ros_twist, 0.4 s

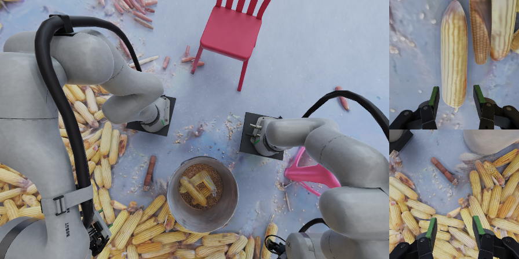R 452 -314 460, -24 9 -97, 65 75 -9, 58. L 506 450 97, 0 1 -100, -10 -100 -1, 56. Camera 212 -40 1145, -20 -4 -98, -21 98 0

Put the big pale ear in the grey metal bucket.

right_twist: {linear: {x: 0.000, y: 0.000, z: 0.000}, angular: {x: 0.00, y: 0.00, z: 0.00}}
right_gripper: {position: 0.058}
left_twist: {linear: {x: 0.000, y: 0.000, z: -0.001}, angular: {x: 0.01, y: 0.00, z: -0.01}}
left_gripper: {position: 0.056}
